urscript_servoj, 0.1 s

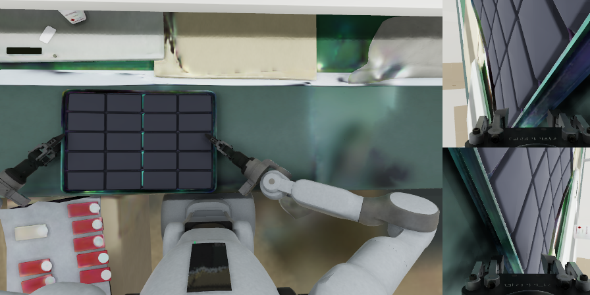R joints -31 35 -70 109 -45 -19 12, 350 -5 34, 56 73 -39, 24 32 92, 48. L joints 56 -8 52 -61 43 -28 -66, 351 512 38, 69 -61 -39, -29 26 -92, 49. Camera 291 0 950, 3 -5 -100, -1 -100 5
servoj([-0.5400, 0.6180, -1.2211, 1.9040, -0.7777, -0.3359, 0.2134]) # right
rq_move(134) # right
servoj([0.9799, -0.1316, 0.9160, -1.0609, 0.7472, -0.4887, -1.1488]) # left
rq_move(133) # left

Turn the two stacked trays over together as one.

servoj([-0.5200, 0.5944, -1.2223, 1.9260, -0.7654, -0.3238, 0.1704]) # right
rq_move(131) # right
servoj([0.9676, -0.1197, 0.9110, -1.0591, 0.7512, -0.5066, -1.1064]) # left
rq_move(130) # left
